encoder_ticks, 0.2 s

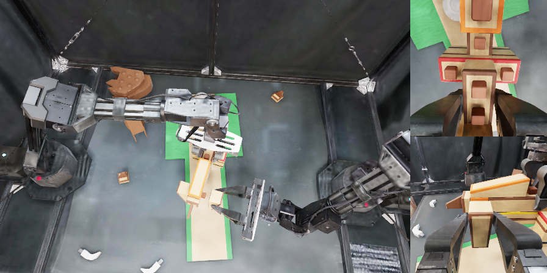R joints 34 8 52 48 -70 -21, -92 -44 163, 20 98 -1, 98 -20 0, 31. L joints 4 27 -26 0 90 -77, 23 -11 164, -1 2 -100, -19 -98 -2, 31. Camera -260 -17 867, 44 2 -90, 8 -100 1
2431,2143,2643,2594,1254,1804,31,2089,2354,1755,2048,3070,1174,31

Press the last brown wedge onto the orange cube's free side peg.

2427,2151,2639,2589,1252,1805,0,2090,2349,1758,2049,3069,1174,0
